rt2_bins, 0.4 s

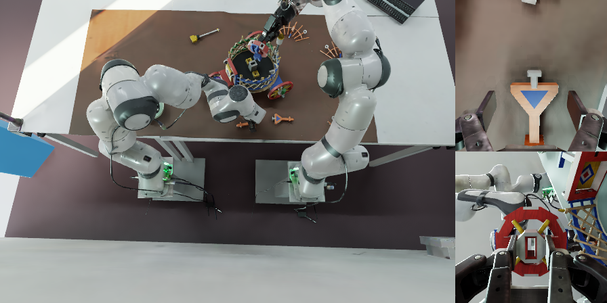R 488 -113 300, -70 63 -33, 20 -27 -94, 35. L 237 -103 20, 7 -25 -96, -98 -20 -2, 80. Camera -219 11 1142, 25 1 -97, 3 -100 0

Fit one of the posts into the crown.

0 128 128 128 128 128 128 255 128 128 127 128 128 128 23
